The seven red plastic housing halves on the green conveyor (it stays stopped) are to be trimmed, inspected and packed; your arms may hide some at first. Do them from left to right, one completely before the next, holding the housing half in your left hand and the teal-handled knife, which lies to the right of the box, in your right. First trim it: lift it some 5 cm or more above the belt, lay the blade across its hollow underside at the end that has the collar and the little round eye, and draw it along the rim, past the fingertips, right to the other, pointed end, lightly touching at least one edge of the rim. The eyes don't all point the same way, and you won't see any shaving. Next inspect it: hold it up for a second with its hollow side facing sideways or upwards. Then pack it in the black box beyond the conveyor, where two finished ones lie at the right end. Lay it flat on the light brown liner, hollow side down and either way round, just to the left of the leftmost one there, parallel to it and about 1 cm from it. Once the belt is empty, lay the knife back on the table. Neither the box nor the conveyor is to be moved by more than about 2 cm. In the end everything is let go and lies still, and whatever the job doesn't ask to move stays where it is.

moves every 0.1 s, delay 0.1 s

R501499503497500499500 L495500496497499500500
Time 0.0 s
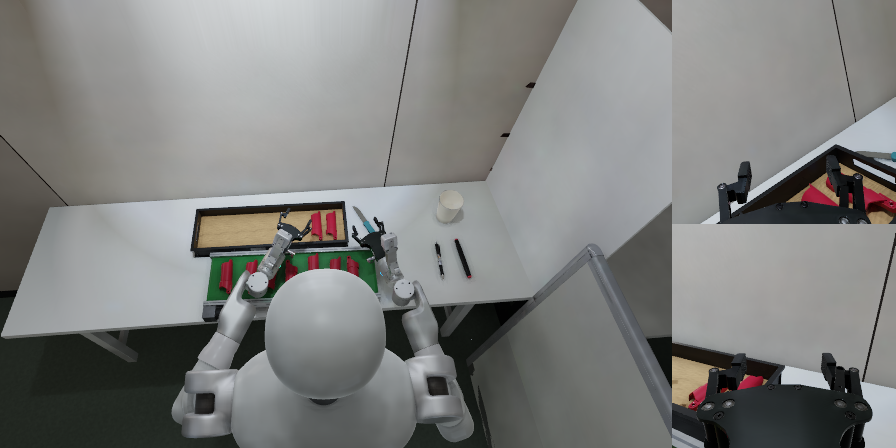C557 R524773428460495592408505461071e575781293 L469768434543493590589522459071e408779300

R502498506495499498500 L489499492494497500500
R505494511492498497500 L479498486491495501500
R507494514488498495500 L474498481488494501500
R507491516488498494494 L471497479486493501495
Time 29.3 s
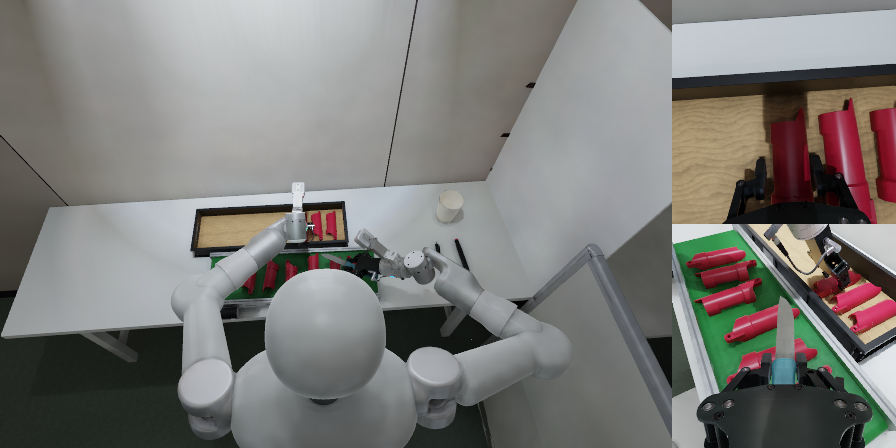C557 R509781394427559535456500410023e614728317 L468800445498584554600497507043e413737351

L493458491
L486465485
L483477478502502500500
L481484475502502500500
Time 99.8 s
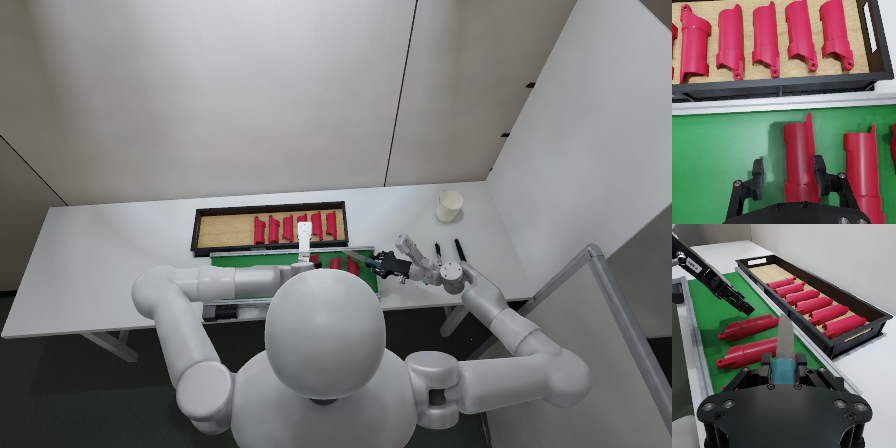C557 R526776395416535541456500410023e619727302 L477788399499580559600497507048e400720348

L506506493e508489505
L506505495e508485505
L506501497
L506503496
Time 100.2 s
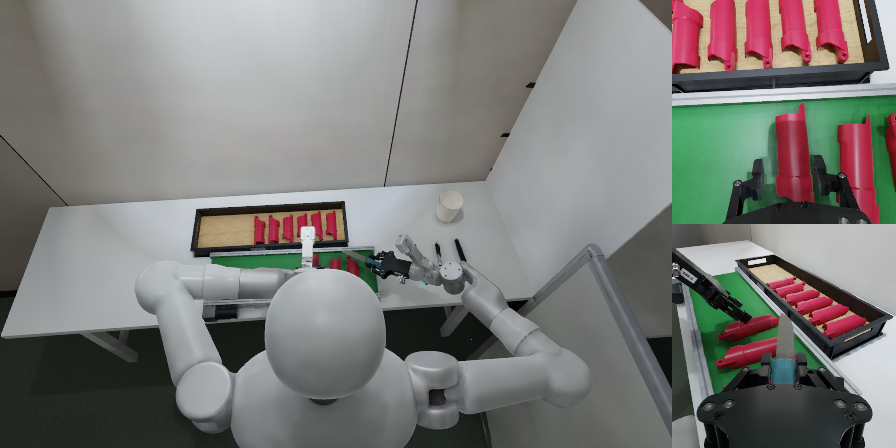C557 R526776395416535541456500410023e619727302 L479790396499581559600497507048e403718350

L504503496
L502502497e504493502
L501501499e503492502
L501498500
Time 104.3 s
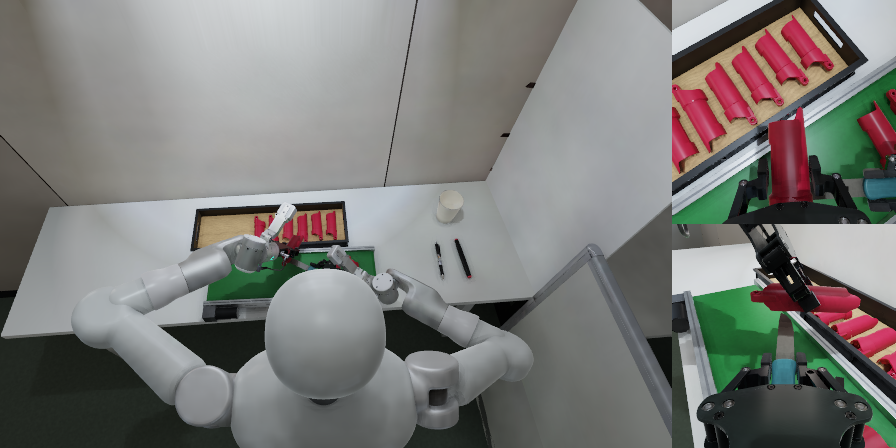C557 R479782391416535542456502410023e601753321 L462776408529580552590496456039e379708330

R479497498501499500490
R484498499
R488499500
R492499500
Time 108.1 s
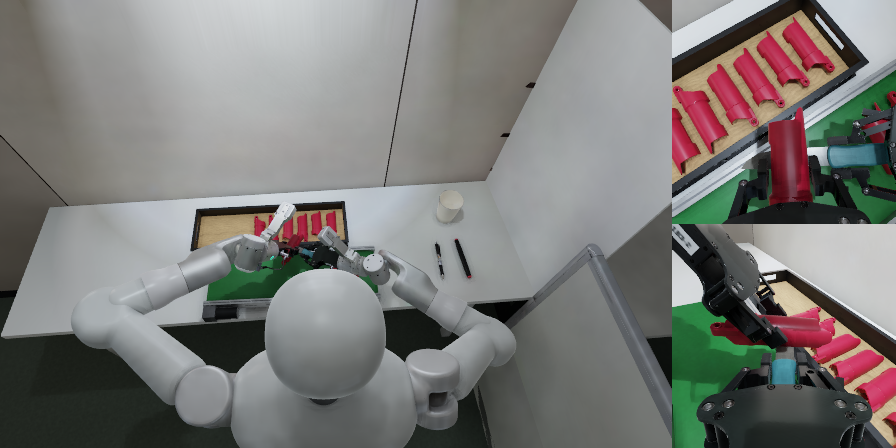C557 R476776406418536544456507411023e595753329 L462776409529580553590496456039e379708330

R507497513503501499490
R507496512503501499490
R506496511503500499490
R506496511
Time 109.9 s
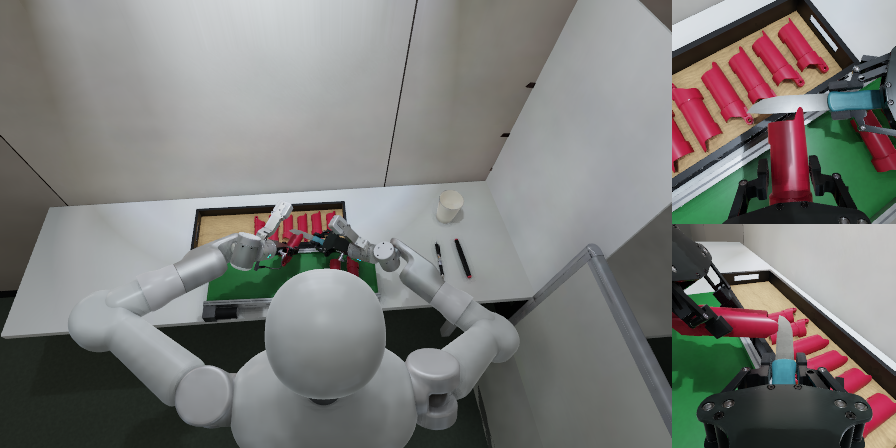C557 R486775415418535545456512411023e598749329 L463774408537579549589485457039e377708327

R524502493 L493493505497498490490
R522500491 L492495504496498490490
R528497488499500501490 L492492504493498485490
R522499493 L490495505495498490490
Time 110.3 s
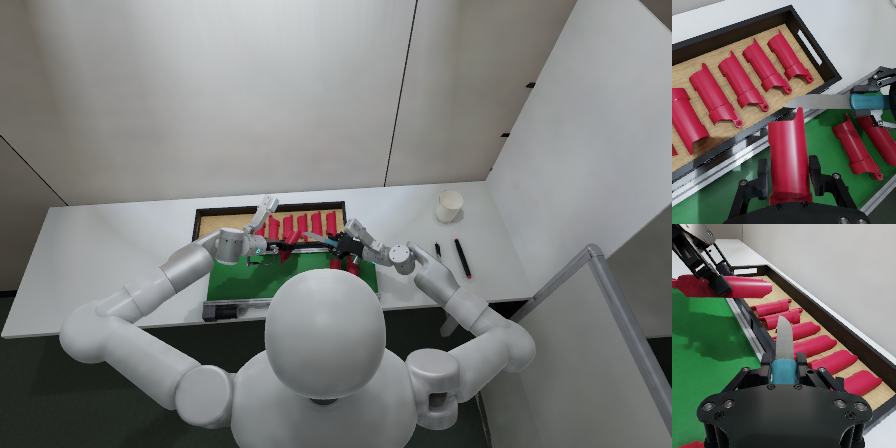C557 R498775412418535545455511411023e605745323 L460771409551574544585465460039e373710322

R520499492499500501490 L490495506496498489490
R525497487498499502490 L490493506494498484490
R532497488 L482494509492497483490
R530496488 L483494508492497483490
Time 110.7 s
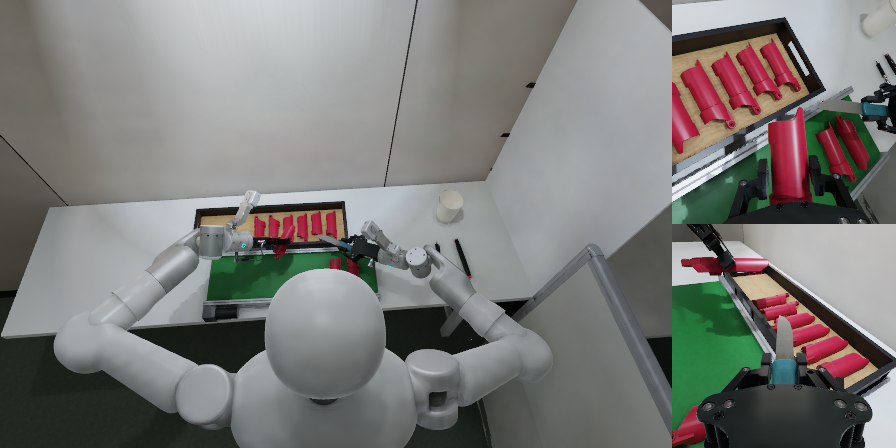C557 R508774408418535545456509411023e611740316 L456768411565565539576445465039e371712318

R528496489498500501490 L482495509493497483490
R527496489 L482495508493497483490
R526496490 L481496509492497483490
R525496490499500500490 L482495509492498483490
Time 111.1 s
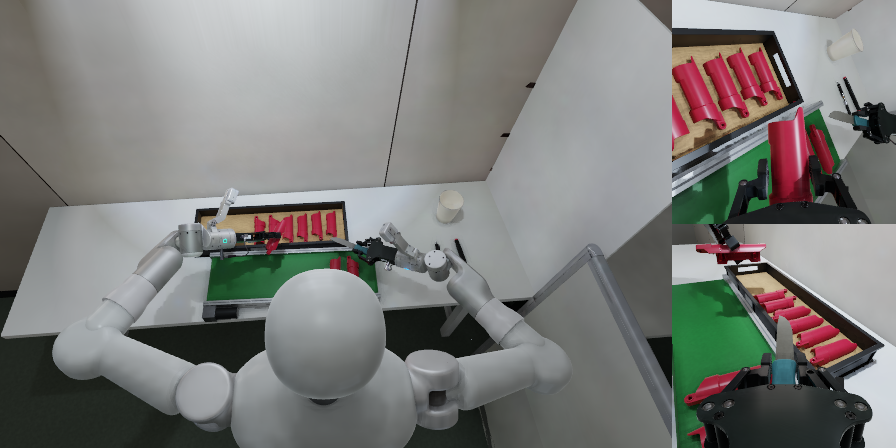C557 R520771404417535544456507411023e616733309 L450765413579549536559423474039e370715317

R523496491 L483495509492498483490e502514503
R522496491499500501490 L485495508492498483490e503515504
R520496491 L487495507492497482490
R520497492498500500490 L488495507492497482490
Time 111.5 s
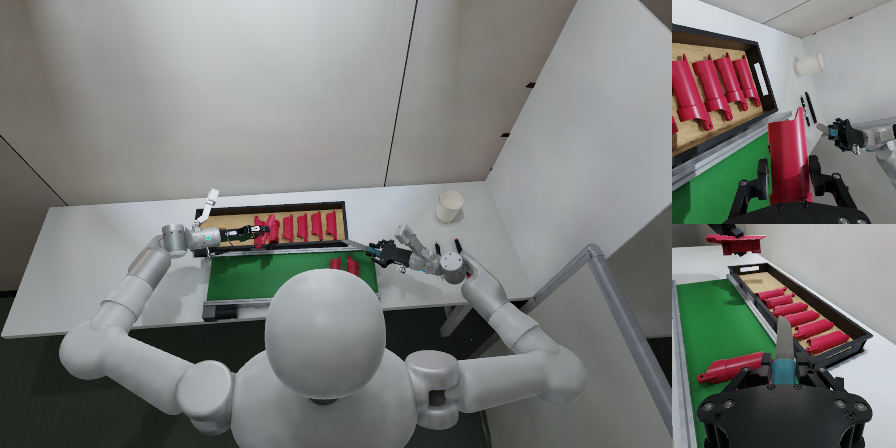C557 R529769401417534543456506410023e619727303 L443762415589530534537408485039e371720318

R518497493 L489494506493498483490
R518497495499501501490 L491494506493498483490
R516497495 L493492504492498483490
R516498495 L495492503492499483490
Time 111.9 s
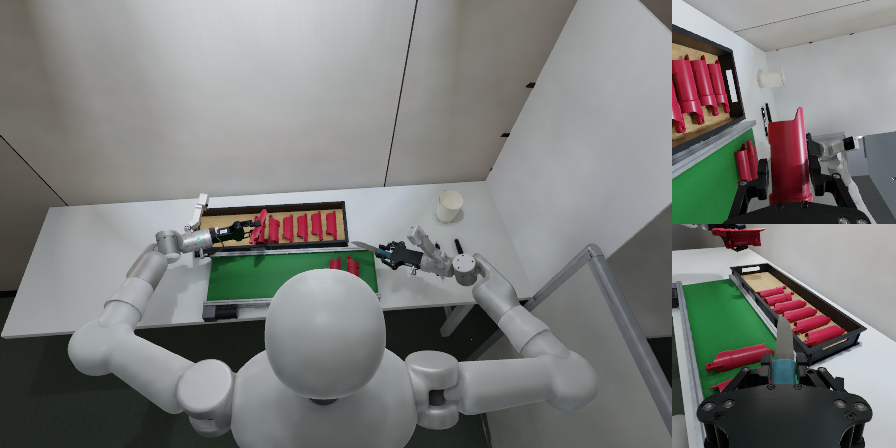C557 R535767399416534543456504410023e620722300 L439759417593509535511401496039e373723320

R514497495499500500490 L498493503494499487490
R512497496 L500495502496499491490
R507499498 L500496500498500494490
R506499498499500501490
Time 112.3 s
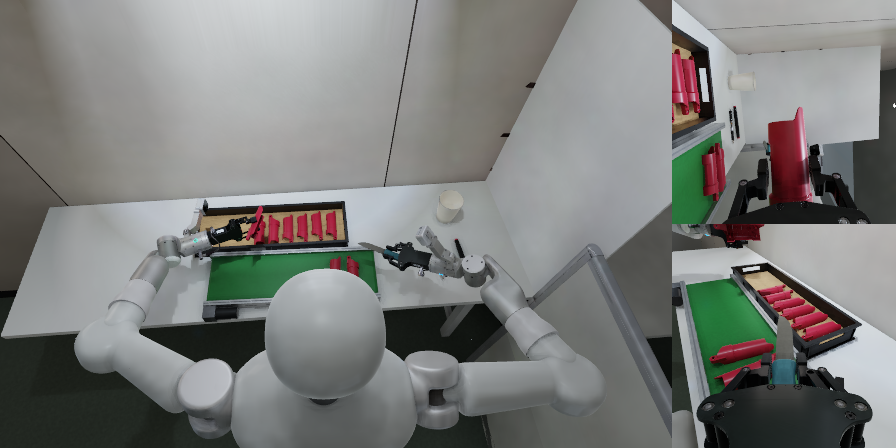C557 R540766397416534542456504410023e621719297 L438756417593496536496400501039e374726321

R507499497
R507499498 L502500501
R506499498 L502500501
R506498498498500501490
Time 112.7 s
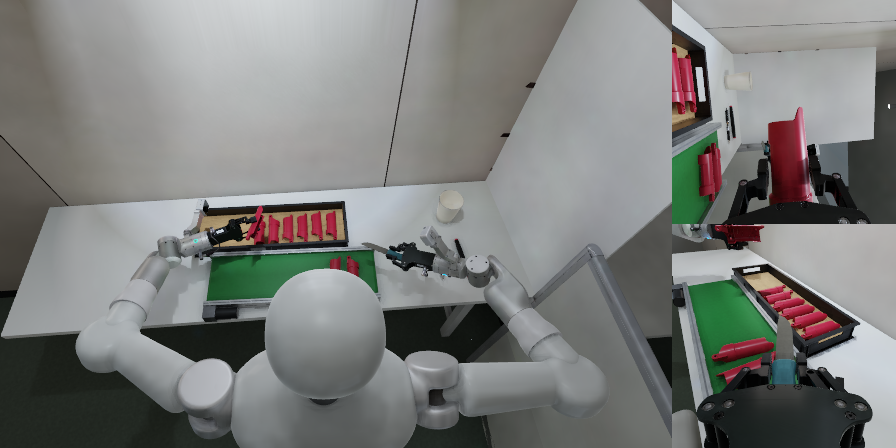C557 R542765396416534542456503410023e621718296 L438756418593496535495400502039e374726322

R506498498
R505498499
R503499500
hold
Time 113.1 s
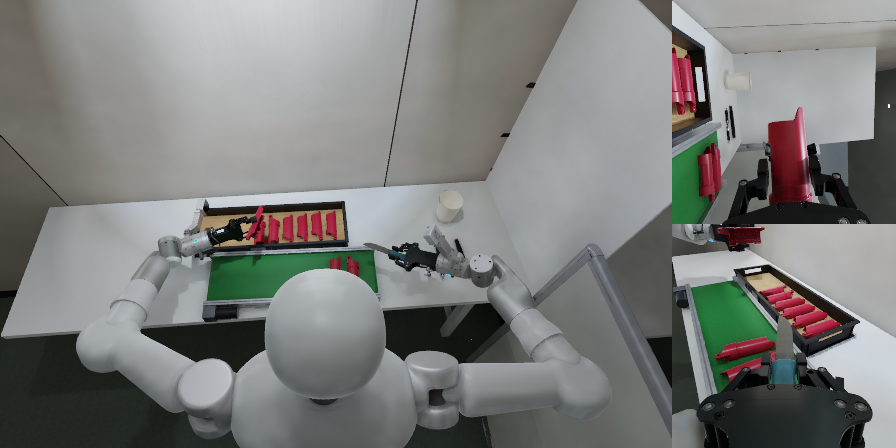C557 R543764396415534541456501410023e621717296 L438756418593496535495400501039e374726322

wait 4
L496500505500499505490
L493501509501498510490
L488499514502497514490
L484501517503497517490
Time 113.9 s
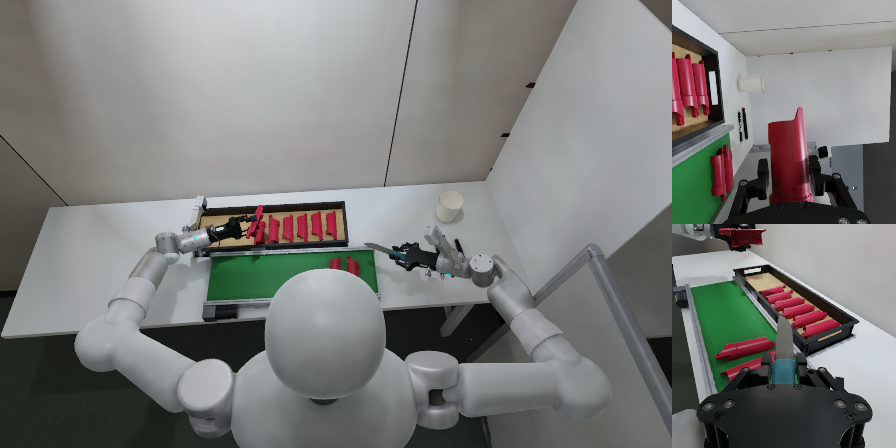C557 R544764396416534541456501410023e621717296 L436758421593509537508400502039e374724322

L484500519503497518490
L485503518503497519490
L488504517503498519490
L488505516503497519490
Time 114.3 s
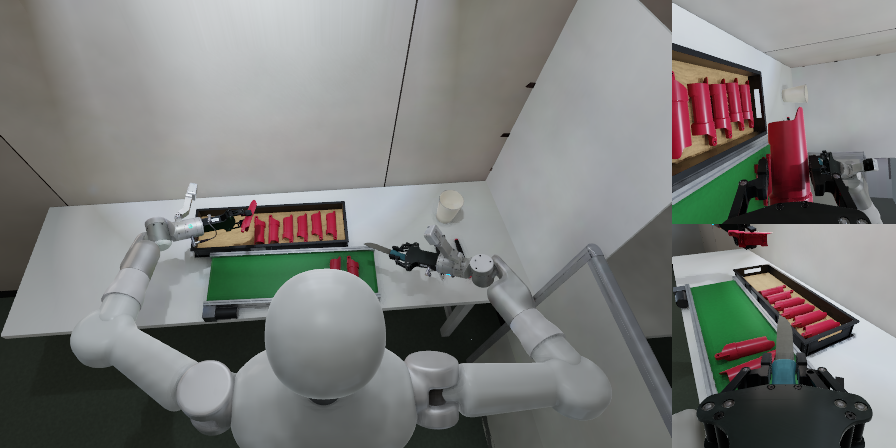C557 R544764396416534541456501410023e621717296 L429760428585533541536407500039e374719324

L489506515503497519490
L490507513502498519490
L491509512502498519490
L493509512503498519490
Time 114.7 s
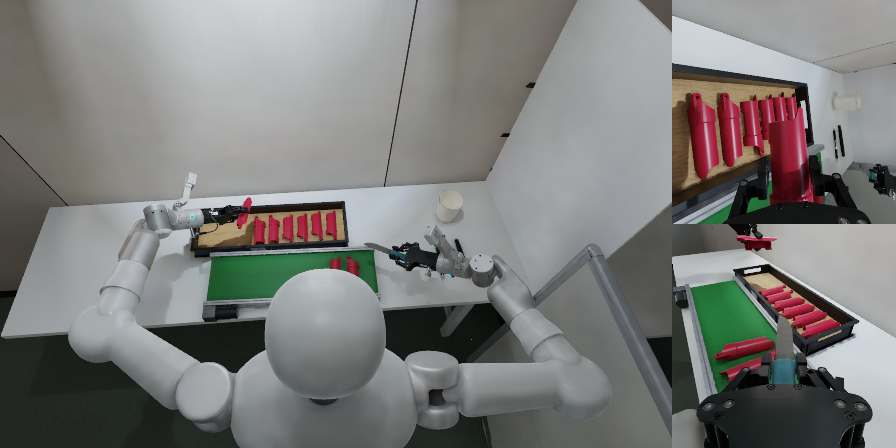C557 R544764396416534541456501410023e621717296 L424765433570555545561421501039e375714325

L493511510503498519490
L494512509503498519490e502499503
L495513508502498519490e502501503
L497513507502498518490
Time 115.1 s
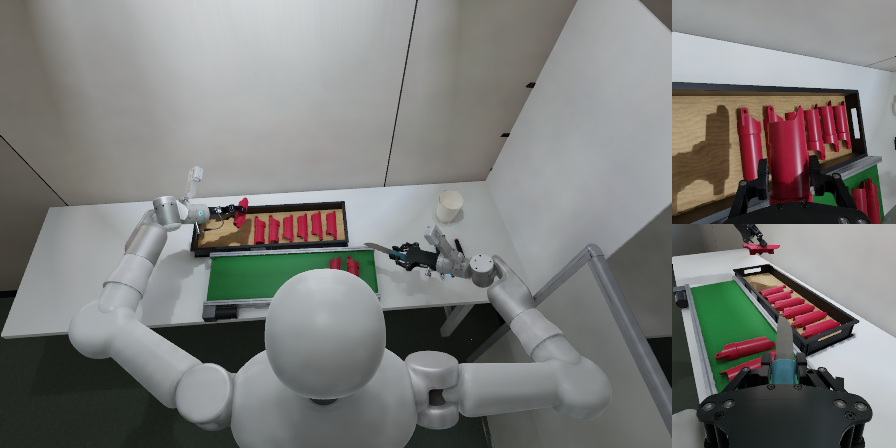C557 R544764396416534541456501410023e621717296 L419771437549572549582442502039e376712327

L498515506502498519490
L497515505503498519490
L499515504503498519490
L498516503502498519490
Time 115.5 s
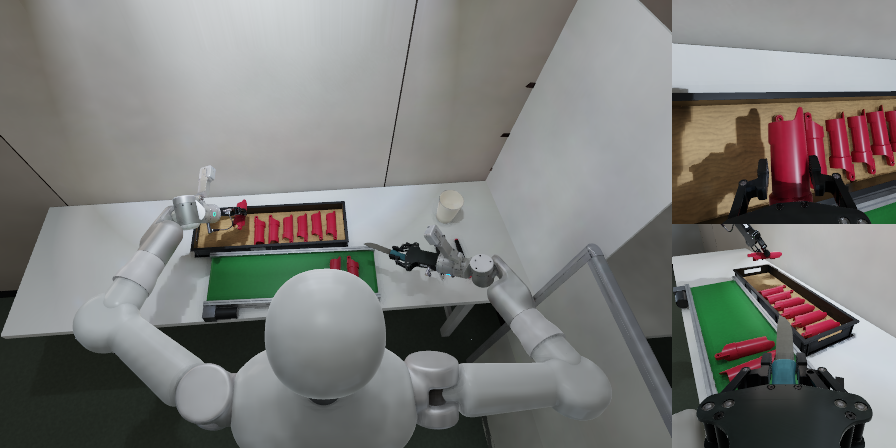C557 R544764396416534541456501410023e621717296 L417777440525581553595468505039e378712330

L501517502502498519490e509507510
L500517501502498519490e510509511
L504527499501499513490
L503532499500500508490
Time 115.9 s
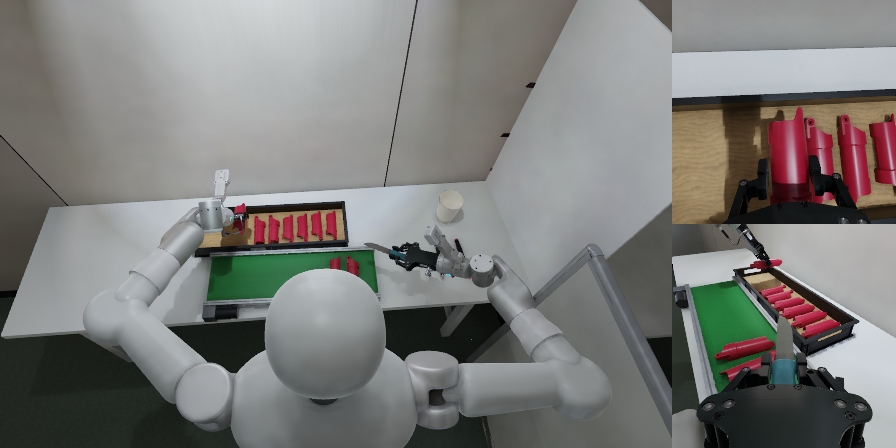C557 R544764396416534541456501410023e621717296 L416785441502583555599493507039e381714334

L500530497499500505490
L500523499
L500520499
L501518498
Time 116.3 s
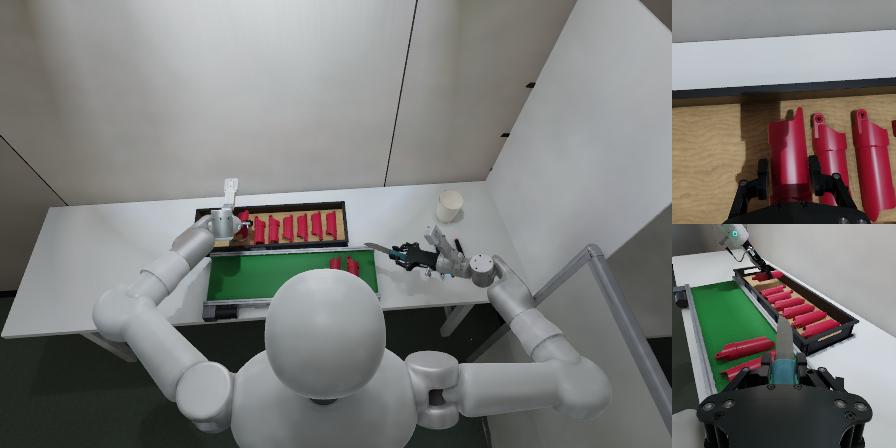C557 R544764396416534541456501410023e621717296 L417795441499584555600497507039e384718336

L501515499
L501512499
L500509499
L499508500
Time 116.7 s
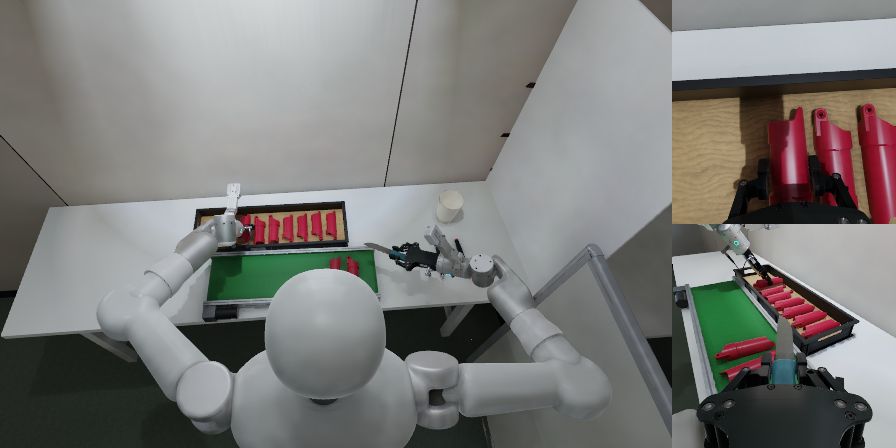C557 R544764396416534541456501410023e621717296 L417800441499584555600497507039e384720337

L500508500
L500509499
L500508499e501508500
L499505499
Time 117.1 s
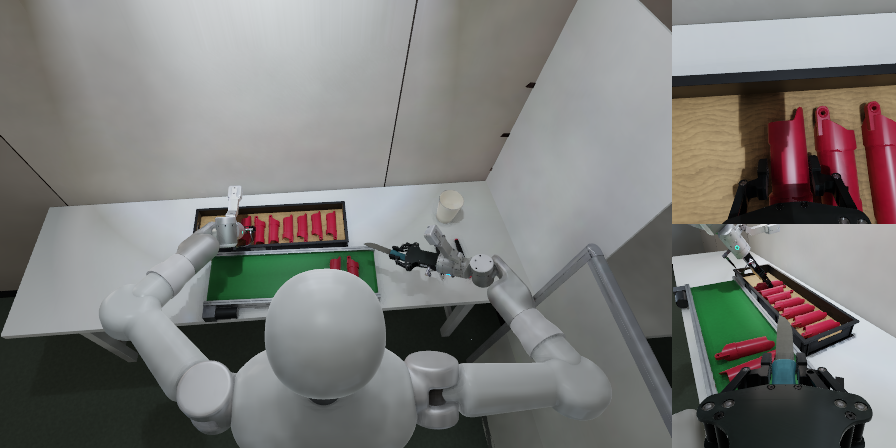C557 R544764396416534541456501410023e621717296 L417803441498584555600497507039e385721337

L500502499
hold
hold
L499500500500499500514
L499500500500499500505
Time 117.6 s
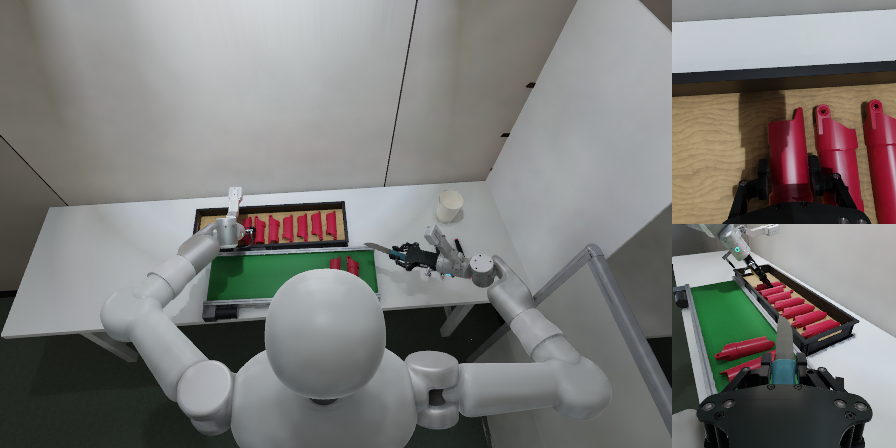C557 R544764396416534541456501410023e621717296 L417803441498584555600497508039e385722337

hold
hold
hold
hold
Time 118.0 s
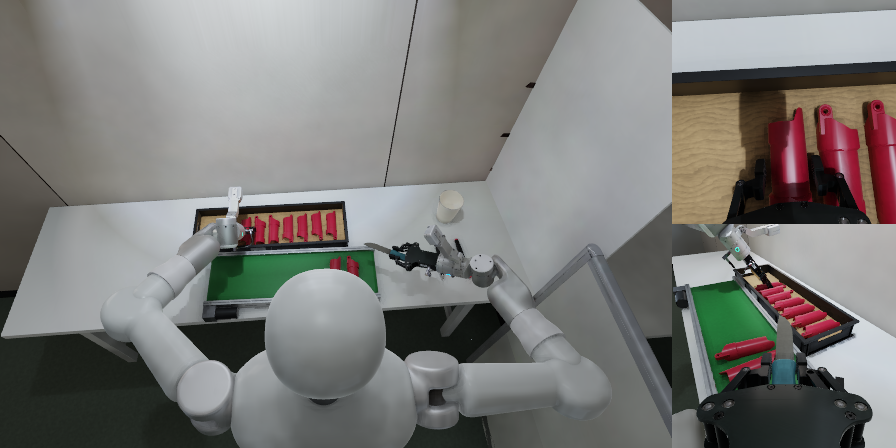C557 R544764396416534541456501410023e621717296 L417803441498584555600497508044e385722337

hold
L500491500
L500482500
L505468497
L511460493
L521467489502502500500
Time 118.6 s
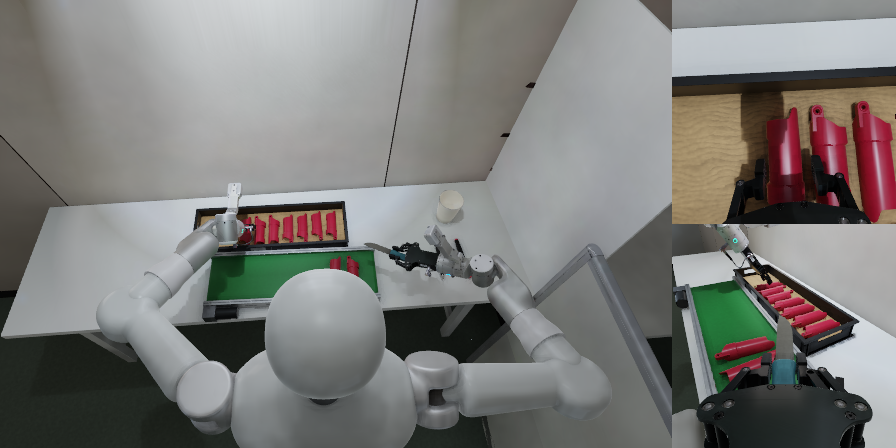C557 R544764396416534541456501410023e621717296 L420793439498584554600497509044e384719336

L526478485502503500500
L527485481
L516489490501502500500e498504497
L518492490501502500504e498507498
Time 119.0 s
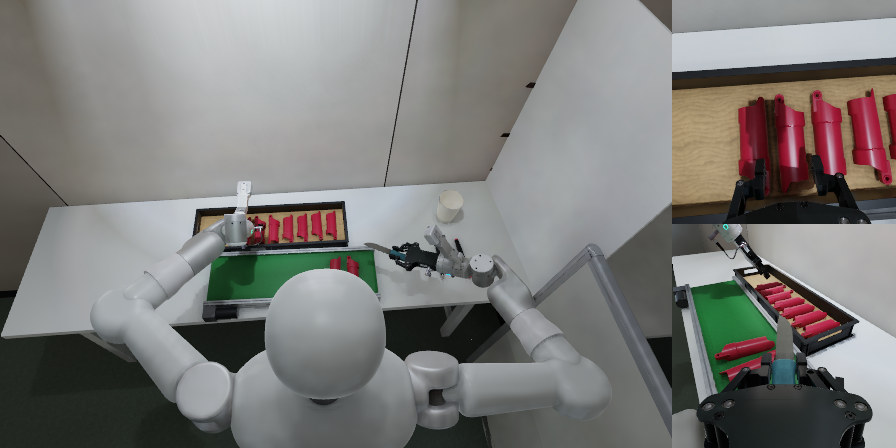C557 R544764396416534541456501410023e621717296 L430785434500583556600497505044e382717335

L523495483501501499500
L531494480
L520496487
L521497487500502500500
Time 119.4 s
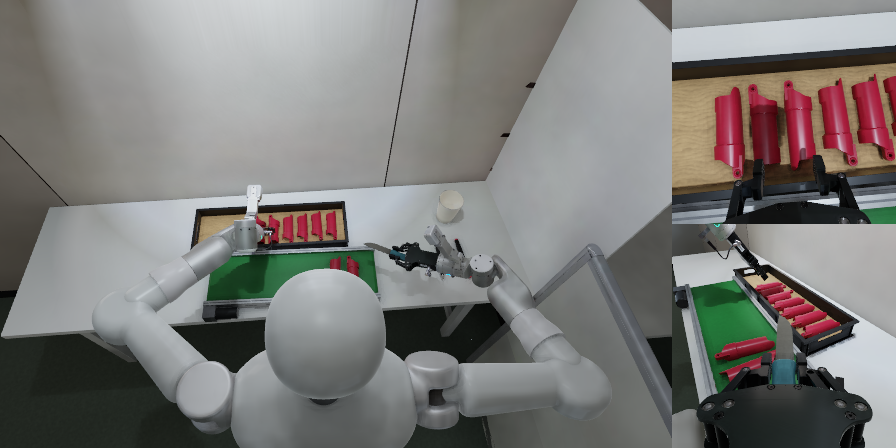C557 R544764396416534541456501410023e621717296 L439784427501583556600496504047e383719335

L526497483
L533496480501503500500e507508506
L521497487e504507503
L521500486
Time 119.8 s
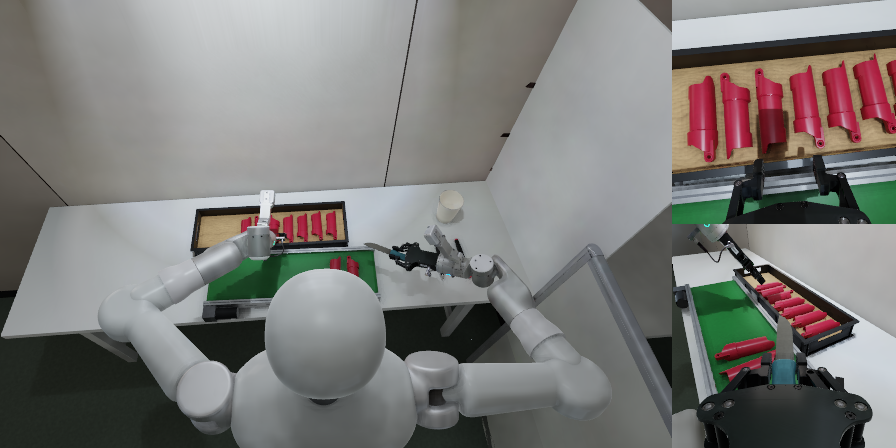C557 R544764396416534541456501410023e621717296 L449783421502582557600497502047e385720337

L526499483
L534499479501503500500
L521499487
L520501487500502500505
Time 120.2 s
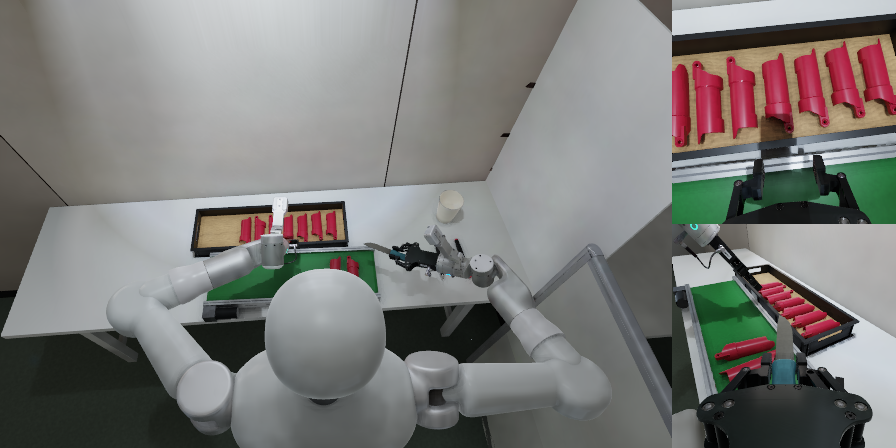C557 R544764396416534541456501410023e621717296 L460782416503582558600497500047e389721340

L525502483500501500505
L533503478
L521502486
L521503486500502500500e512494509
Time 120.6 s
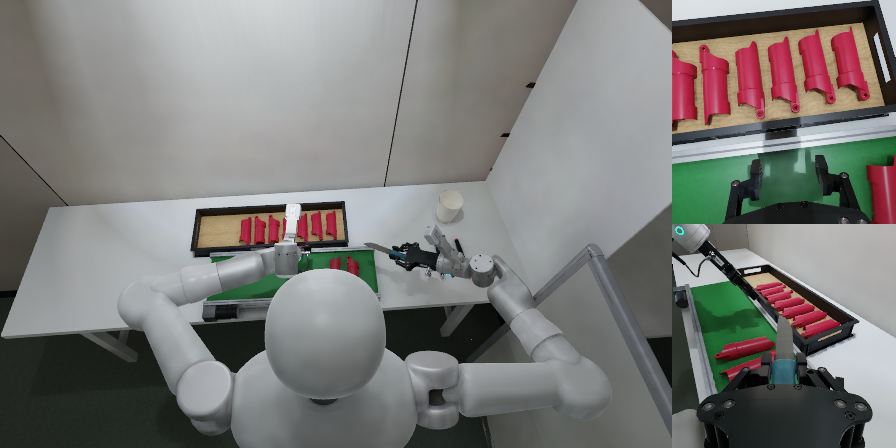C557 R544764396416534541456501410023e621717296 L470782410503581558600496499051e394722344

L525503483e517493511
L531502480501503501500
L520502487
L520504487
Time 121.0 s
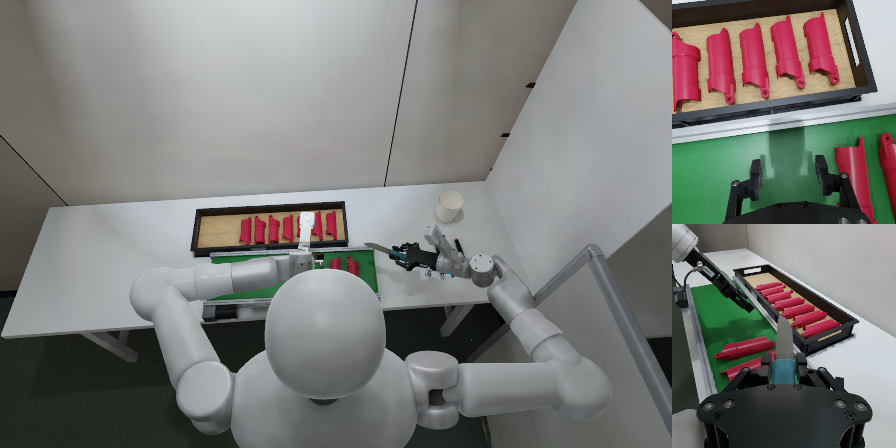C557 R544764396416534541456501410023e621717296 L480784404504581558600497498051e400721348

L525506484501501500500e521495510
L529507482501503500500e523493511
L519504488
L514505490
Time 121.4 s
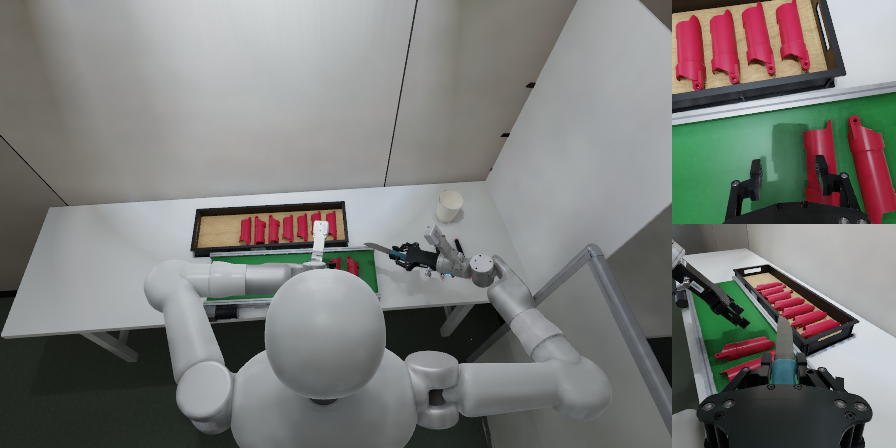C557 R544764396416534541456501410023e621717296 L489786398505581559600497496051e407721352

L512507492
L511508492e513491505
L509507494e512488505
L507502498502501500500
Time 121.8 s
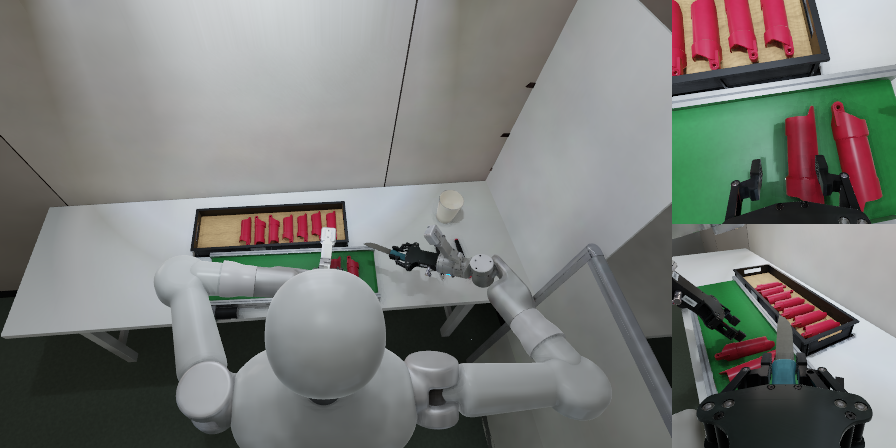C557 R544764396416534541456501410023e621717296 L494789395505581559600497496051e412720354

L506503497
L506503496
L506504496e509492503
L505504497e509490503
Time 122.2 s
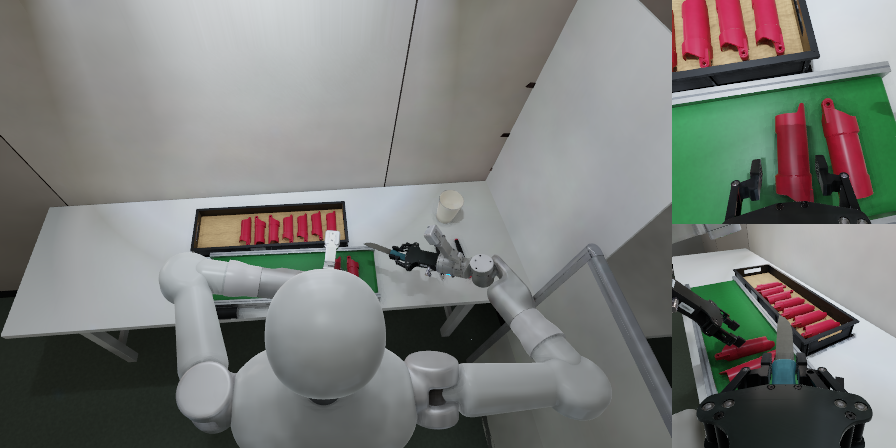C557 R544764396416534541456501410023e621717296 L496790393506580559600496496051e415719355

L504501499
hold
hold
hold
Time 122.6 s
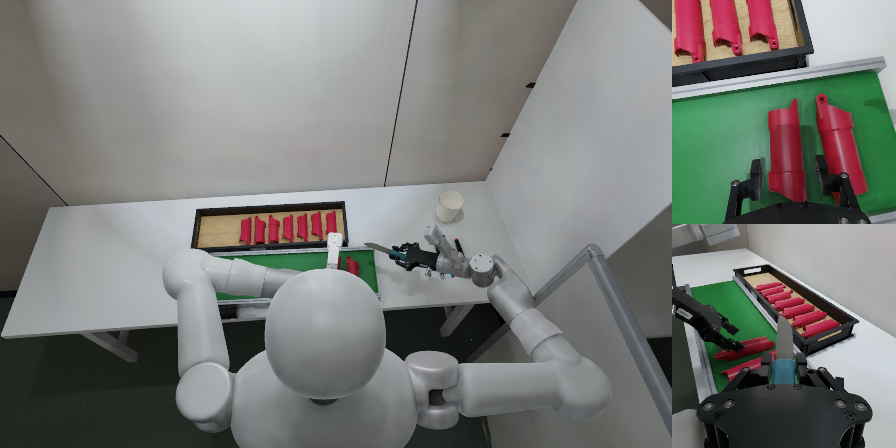C557 R544764396416534541456501410023e621717296 L498791393506580560600496495051e417717356

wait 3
L500504505
L500508510
L500513512500501501500
L500516511
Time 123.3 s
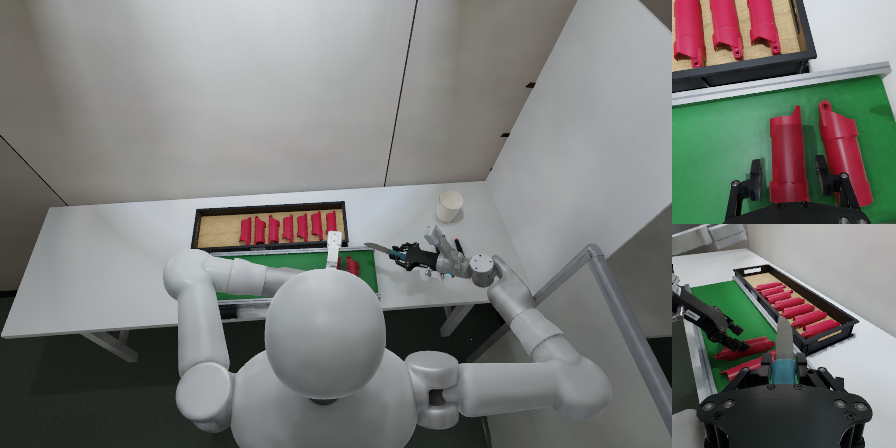C557 R544764396416534541456501410023e621717296 L497793396506580560600497495051e418718356

L500513506
L500510502
L501506500500501500460
L500503499500500500460
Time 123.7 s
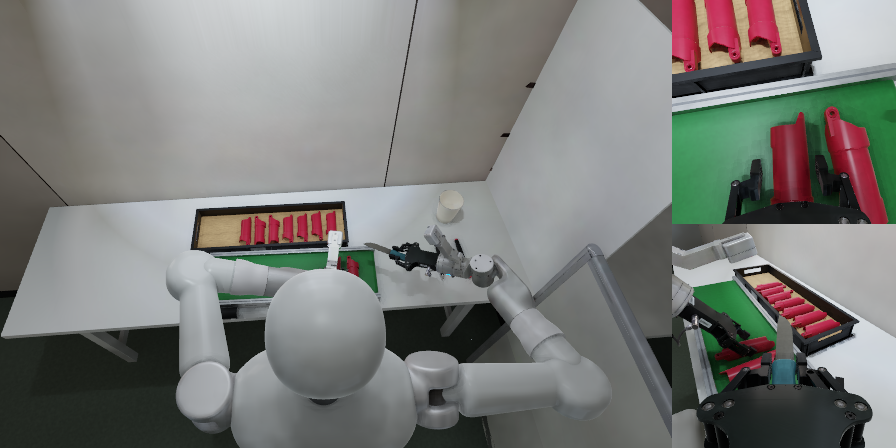C557 R544764396416534541456501410023e621717296 L497797398506580560600497495039e418720356

L500501499499500500461
L501501499499500500462
L501500500500500500462
L501500499500500500462
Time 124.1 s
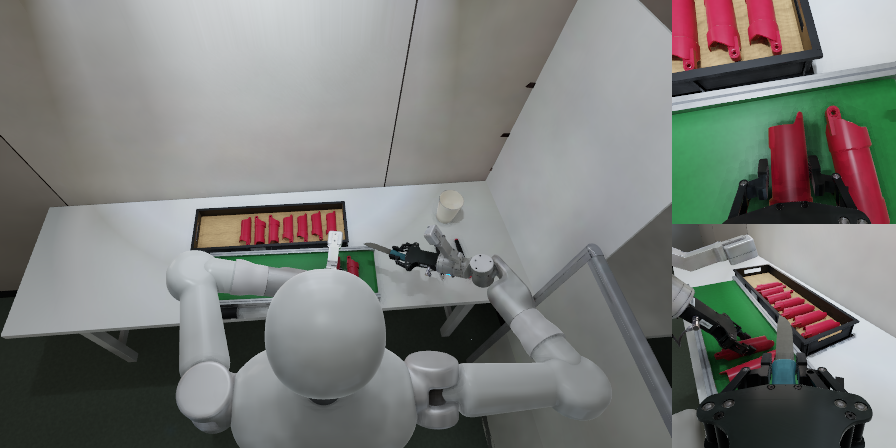C557 R544764396416534541456501410023e621717296 L497797398505580560600497495038e418719356

L499492500
L498483500
R492504499 L491473505501503499490
R485507499 L484469508501507499490
R484508497 L483475508500505500490
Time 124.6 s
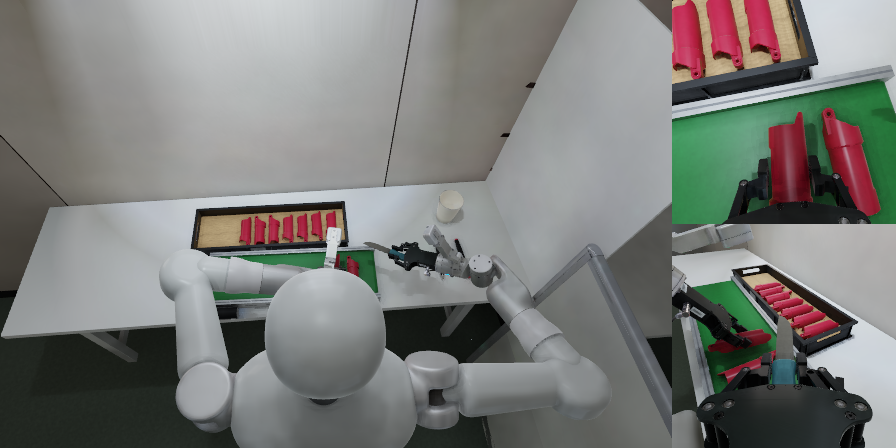C557 R541765396416534542456501410023e621718296 L494789398509580559599497489038e412715354

R479511497 L479481509500505500490
R471514498 L473484511501508500490
R465515496 L466484514501507500490
R465513496 L466488513500507500490
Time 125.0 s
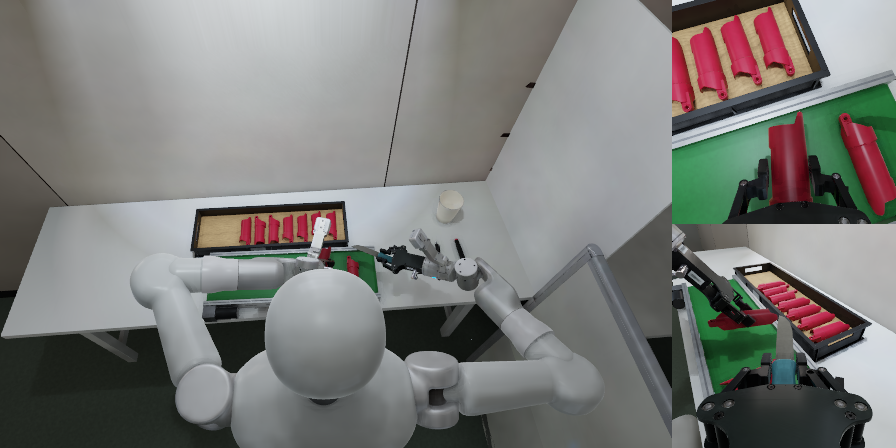C557 R531770396416534542456501410023e620722299 L485783402515580557598497478038e399711348

R464513495 L466491513501507500490e463503477
R463513496 L465493513501506500490e466507476
R474509496 L477497507499503499490
R474507496 L479496507500503500490
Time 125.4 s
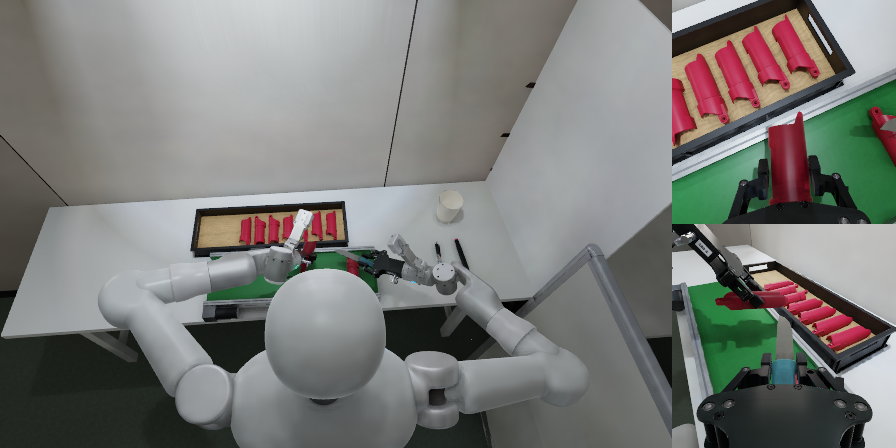C557 R518774394416534542456501410023e618730304 L473780405521580556595497469038e387710338

R469510497501500499490 L477494509501506500490
R462510495 L471493511501506500490
R473506496 L479495508500504500490
R473505497 L487495506500502500490
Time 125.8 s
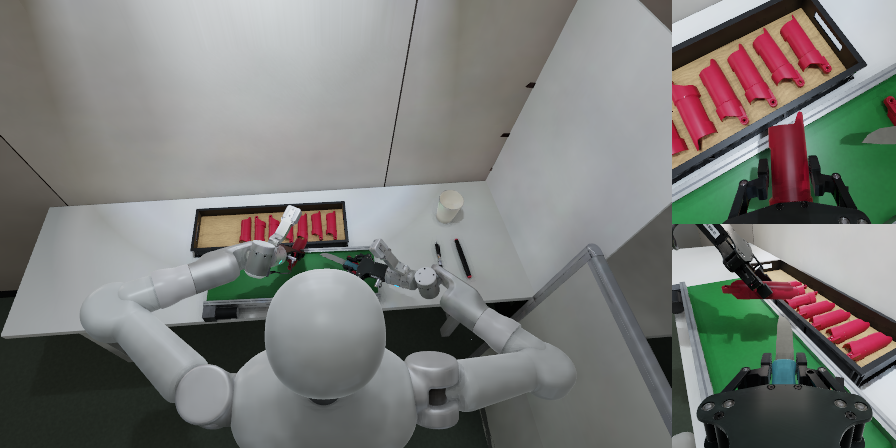C557 R507777393416534542456502410023e615736309 L464778408526580554592496461038e381709332

R468506498 L493494504500503500490
R462506495 L493493504500504500490
R473504497 L495495503
R473503497e487520509 L496496503
